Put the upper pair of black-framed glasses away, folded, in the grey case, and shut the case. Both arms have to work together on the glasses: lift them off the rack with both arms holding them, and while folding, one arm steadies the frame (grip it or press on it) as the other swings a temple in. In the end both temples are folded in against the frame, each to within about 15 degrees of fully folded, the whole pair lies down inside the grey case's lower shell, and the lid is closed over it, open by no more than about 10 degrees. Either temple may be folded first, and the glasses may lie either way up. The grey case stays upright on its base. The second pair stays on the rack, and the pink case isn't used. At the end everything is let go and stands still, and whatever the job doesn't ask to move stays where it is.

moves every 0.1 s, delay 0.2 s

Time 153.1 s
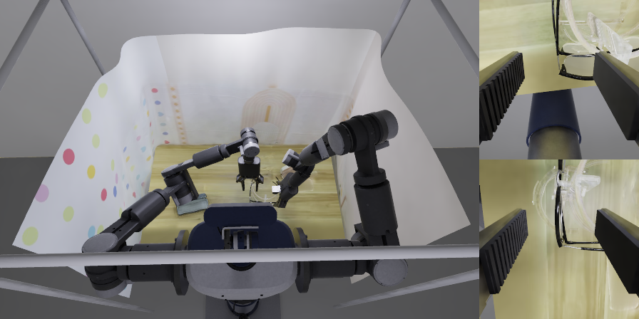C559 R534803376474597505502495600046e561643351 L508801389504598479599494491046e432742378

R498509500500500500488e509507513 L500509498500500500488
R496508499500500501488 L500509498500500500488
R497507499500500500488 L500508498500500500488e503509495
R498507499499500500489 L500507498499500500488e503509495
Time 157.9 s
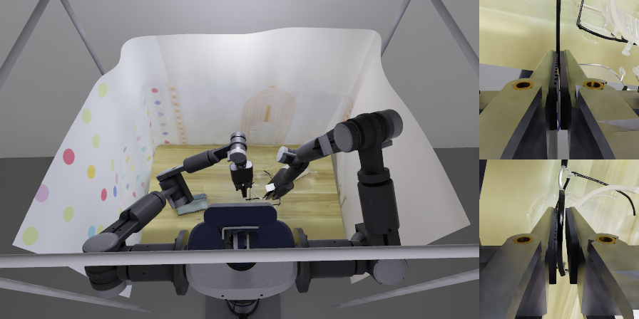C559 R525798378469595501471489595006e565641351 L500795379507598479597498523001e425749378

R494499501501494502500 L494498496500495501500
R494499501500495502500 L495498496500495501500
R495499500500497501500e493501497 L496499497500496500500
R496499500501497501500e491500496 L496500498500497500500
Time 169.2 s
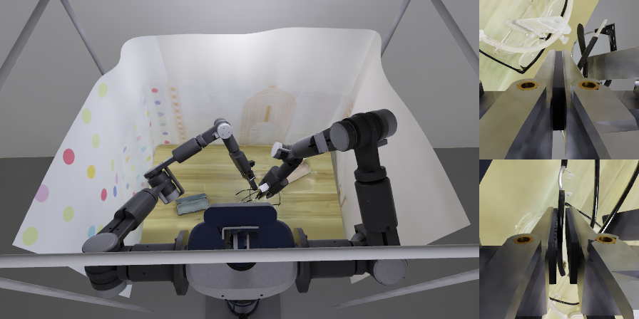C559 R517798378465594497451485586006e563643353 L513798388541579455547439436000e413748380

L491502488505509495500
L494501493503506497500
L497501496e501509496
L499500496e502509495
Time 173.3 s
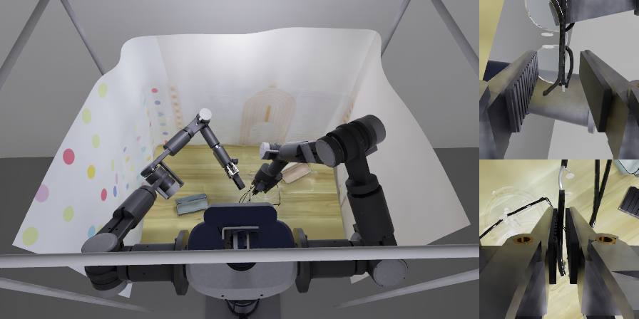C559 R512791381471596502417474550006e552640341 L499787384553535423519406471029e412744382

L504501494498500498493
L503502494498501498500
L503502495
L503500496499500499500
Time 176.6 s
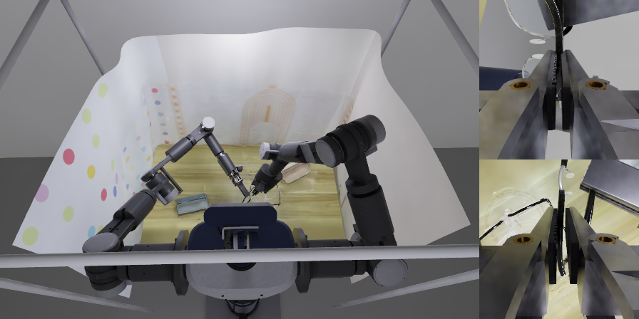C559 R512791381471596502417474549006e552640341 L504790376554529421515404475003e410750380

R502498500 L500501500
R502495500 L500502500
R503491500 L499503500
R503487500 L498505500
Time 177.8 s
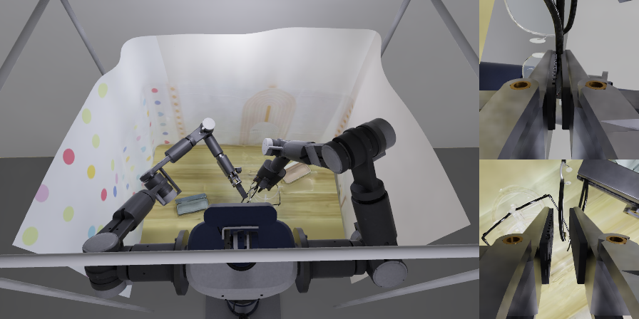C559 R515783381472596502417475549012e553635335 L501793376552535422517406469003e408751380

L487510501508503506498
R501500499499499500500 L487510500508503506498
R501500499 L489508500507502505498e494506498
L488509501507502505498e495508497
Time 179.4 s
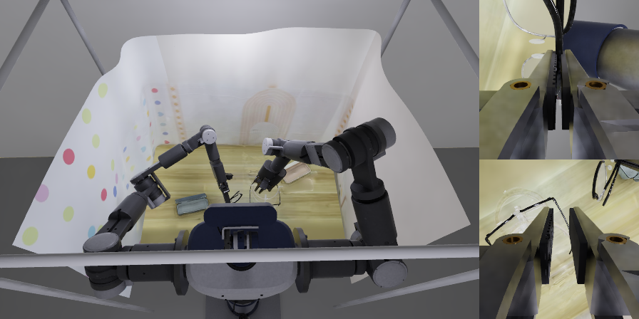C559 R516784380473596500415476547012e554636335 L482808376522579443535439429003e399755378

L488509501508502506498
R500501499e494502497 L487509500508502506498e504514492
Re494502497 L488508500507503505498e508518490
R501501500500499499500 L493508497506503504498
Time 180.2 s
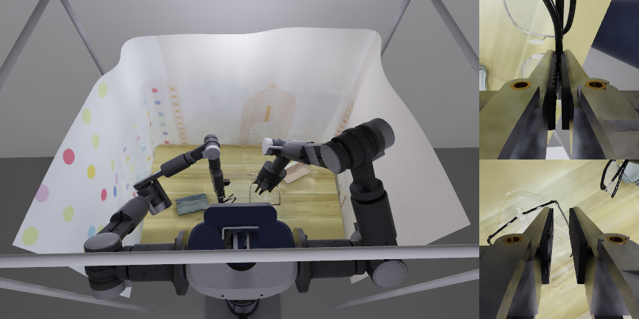C559 R516784379473596499414477546012e553636335 L473815376506591460536461415003e401761375

R500500498 L493509497507502504498
R501500498499499499500 L489509498508503505498
R500500499 L489508499507503505498e507514490
R500501499 L489508500507502505498e510518486
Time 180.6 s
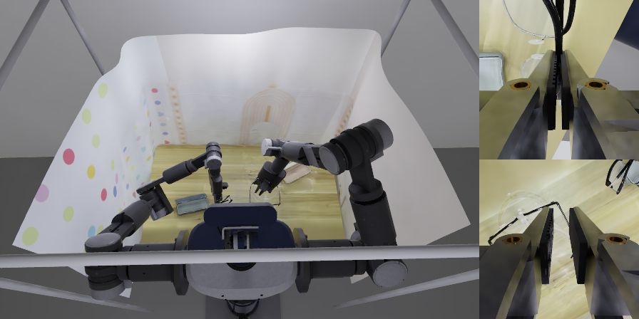C559 R516784378474597498414478546012e552636334 L468819376496596472535475410003e403767371

R501501498500499500500 L492509497506502505498
L490510498507503505498
L490508500507503505498e506515487
R500500498499499500500 L489508499507502505498e509519483
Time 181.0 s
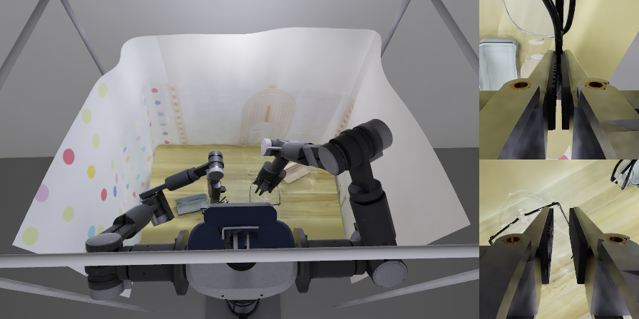C559 R516784378474597498413478545012e552636334 L463822377488598481534486407003e404772368

R500500498 L492510496507502505498
R500500499 L489510498507503505498
R500501499500499499500 L489508499507503505498e505516484
R500501498 L490507500506502505498e510521478
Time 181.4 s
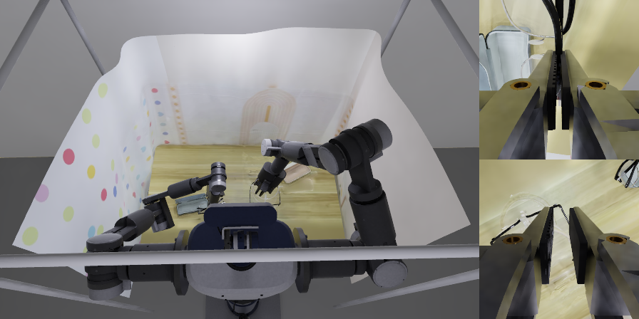C559 R516784377474597497413478544012e552636334 L458825377479598494530500405003e406778362

L495508495504502503498
L494507497505502503498
R500500499499499500500 L493506498505501503498e511520475
L496507496503501503498
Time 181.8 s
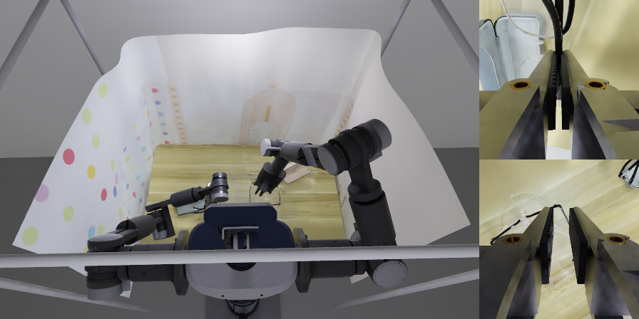C559 R516785377475597497413479544012e551636334 L454828378473596503527510404003e408783357

L496506496503501502498
L496504498502501502498
R500500499 L497504498502501502498
L497503500503500502498e507510483
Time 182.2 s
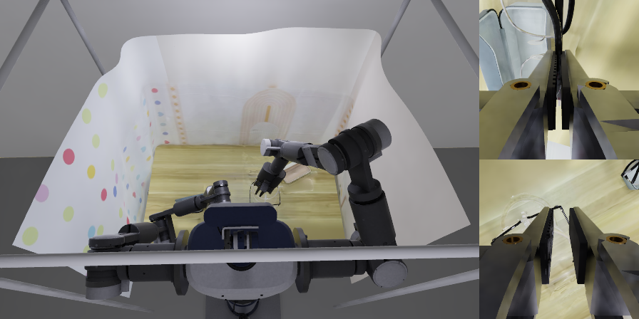C559 R516785376475597496413479544012e551637334 L452829377470595509525517405003e411789349

L497504497502500501498
R501500499 L498504497502501501498
L497503499
L498503498501500501498
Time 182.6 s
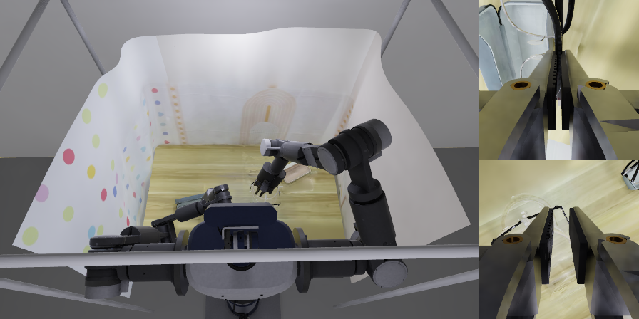C559 R516785376475597496412479544012e551637334 L450831377467594513523521405003e414793343

L497502500502500502498e506506487
L498503499e506507487
L499503498501500501498
R500501499500499500500 L498502499
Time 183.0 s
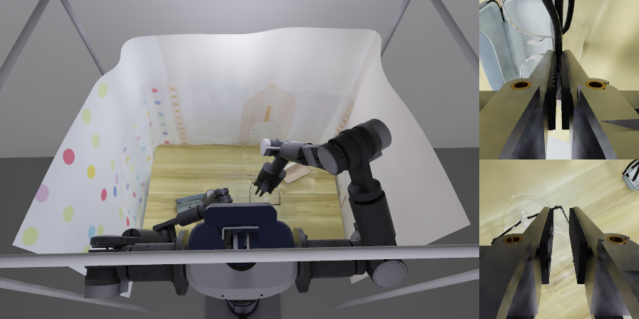C559 R516785376475597496412479543012e551637334 L449831377466593516522524405003e415795339

L498502500502500501498
L497502500e505506486
L498502498501501501498e506506486
L499503498
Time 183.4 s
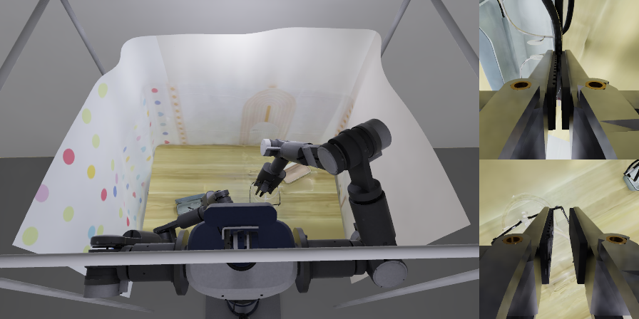C559 R516785376475597496412479543012e551637334 L448832377464592518521526406003e415796336

L498503499501500501498
L498502500
L498501500502500501498e506505486
L498501500e508506483
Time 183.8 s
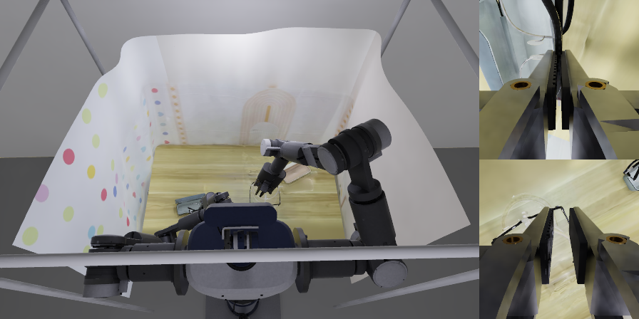C559 R516785376475597496412479543012e551637334 L448833377464591519520527406003e417798333

L500503496
L500501498
hold
hold
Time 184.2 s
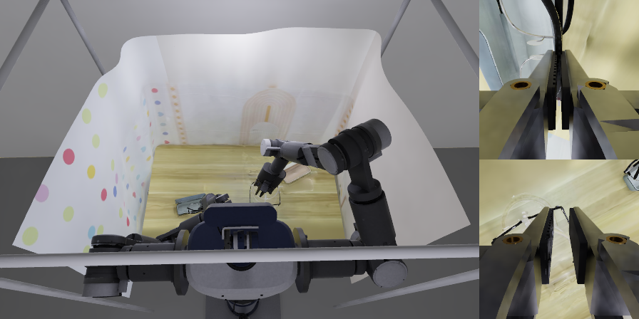C559 R516785376475597496412479543012e551637334 L447833377463591521520529406003e418799329

L495503503
L490506505500500501498
L487507506500499502498
L488507506e498504491
L492504504e503504488
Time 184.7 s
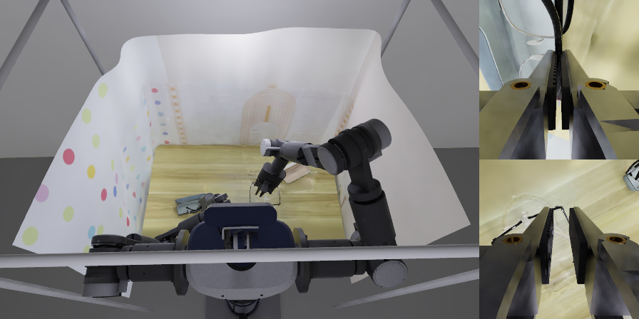C559 R516785376475597496412479543012e551637334 L445835378462590521520529407003e416800328

L493506500500498501498
L491506503
L490506505
L489505505500499501498
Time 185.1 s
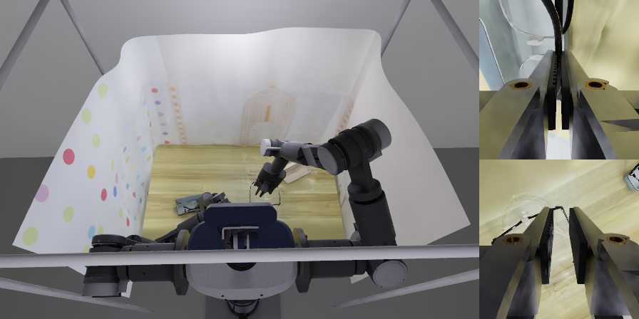C559 R516785376475597496412479543012e551637334 L441837380461590520520530407003e415801326

L490505504e500503491
L495503502e504503489
L497505499
L496505502
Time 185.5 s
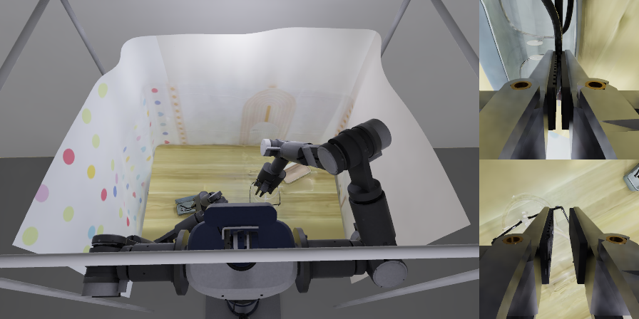C559 R516785376475597496412479543012e551637334 L437839382460589520521530407003e413802324

L495504503
L495504502
L496504502e502502493
L496504502e503502492
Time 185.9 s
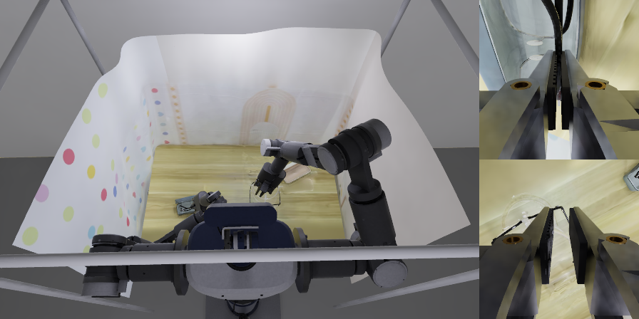C559 R516785376475597496412479543012e551637334 L436840383460589520521531407003e413802323

L497505500
L498503501
L499502501
L499503500
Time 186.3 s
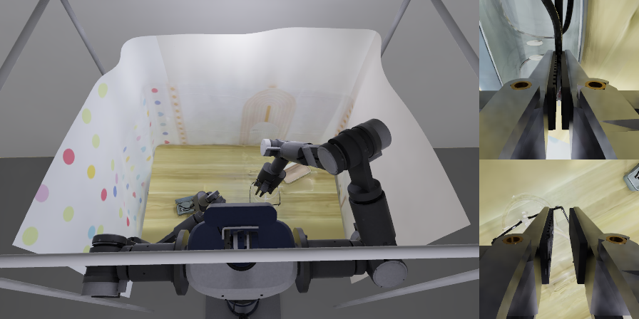C559 R516785376475597496412479543012e551637334 L435842383460589520521530407003e413803321

L499504500
L499503500
L499503499e504501494
L500503499e504501493
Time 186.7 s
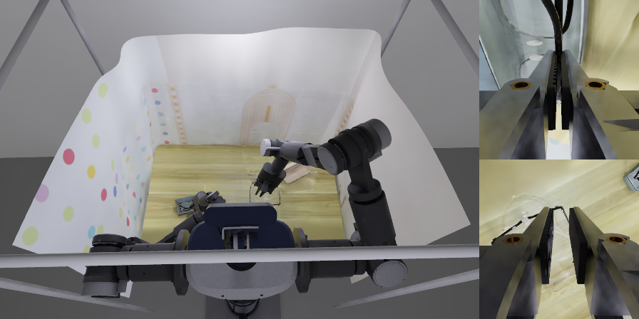C559 R516785376475597496412479543012e551637334 L435843384460589520521530407003e413803321

L501503499
L500502499
L500501498
L500501498
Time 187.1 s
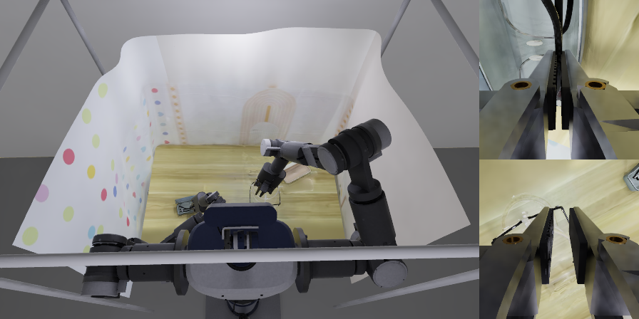C559 R516785376475597496412479543012e551637334 L434844384460589520521530407003e413803319

L500502498
L500502499
L500502500
L500502501
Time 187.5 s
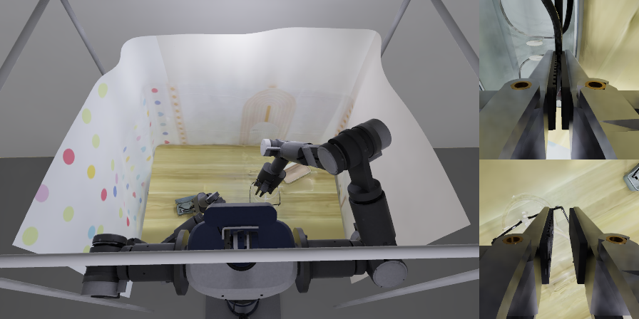C559 R516785376475597496412479543012e551637334 L434845383460589520521530407003e413804319

L500503500
hold
L499501500501500501514
L499500500501500501510e503501496
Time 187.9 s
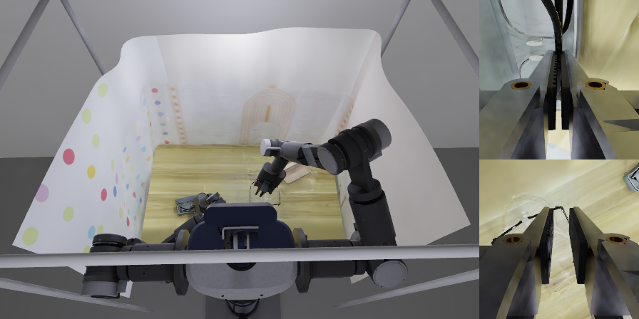C559 R516785376475597496412479543012e551637334 L435846383460589520521530407003e413804318

L500500500500500500508e504500497
hold
hold
hold
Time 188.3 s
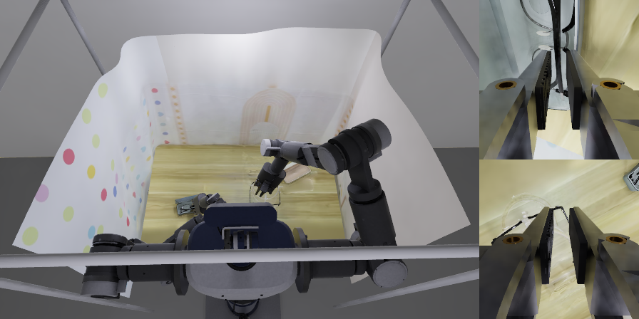C559 R516785376475597496412479543012e551637334 L434846383459589521521531407011e414804317

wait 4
L503483496
L506466493
L507459501498498501495
L504457509496497502495
L502472515497498501493
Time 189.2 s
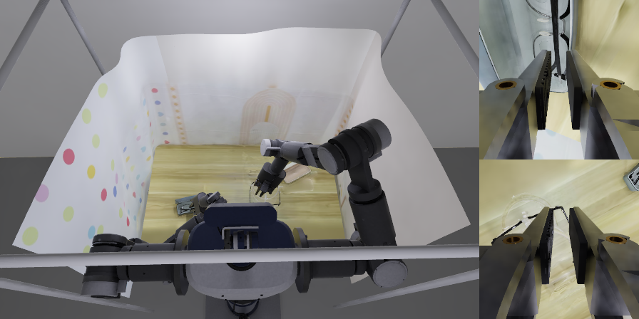C559 R516785376475597496412479543012e551637334 L435838381458589519521530407011e417802320

L501488517e503490523
L498495515499499501500e497492520
L496495516499498502500
L496495516
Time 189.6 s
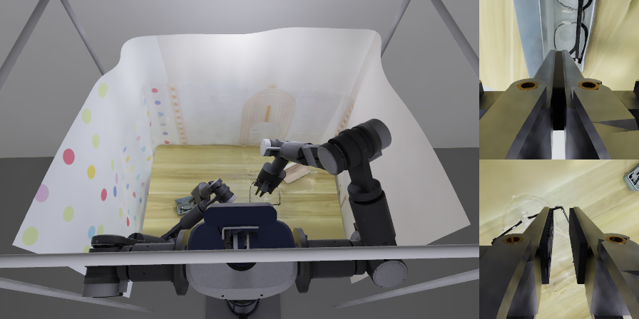C559 R516785376475597496412479543012e551637334 L436828386457589514523526406000e423798330

L498496515499499501500
L498496514
L498497510499499500500e494493516
L498499510499499500500e492492517
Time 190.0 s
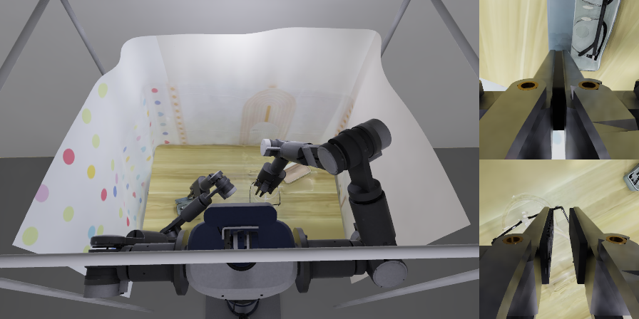C559 R516785376475597496412479543012e551637334 L434827392454588512524525406000e422795336

L495500514499499502500
L496501515498499502500
L497501515
L497501515499498501500e493490518
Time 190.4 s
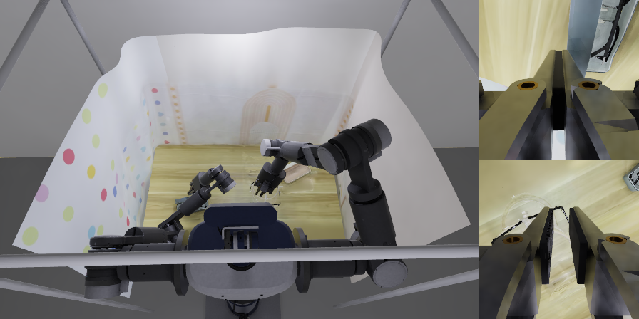C559 R516785376475597496412479543012e551637334 L433827396453588509525523406000e421792342

L497502514498498501500e491488520
L495499512
L498505505499499502500
L500512500498498502500
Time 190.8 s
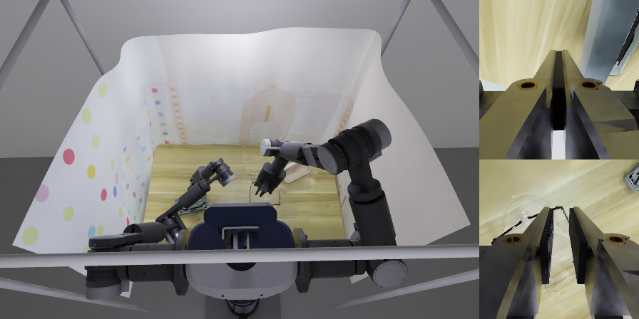C559 R516785376475597496412479543012e551637334 L432828402452588506526521406000e419788348

L501514498497498502500e496496507
L501514499497498501500e494495509
L498506502
L500501495
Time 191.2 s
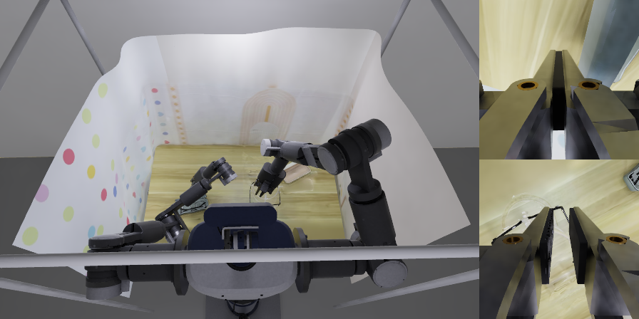C559 R516785376475597496412479543012e551637334 L433833402451587502529518406000e419787349

L502501488
L503501486
L503502486e495503498
L504502487e494503498
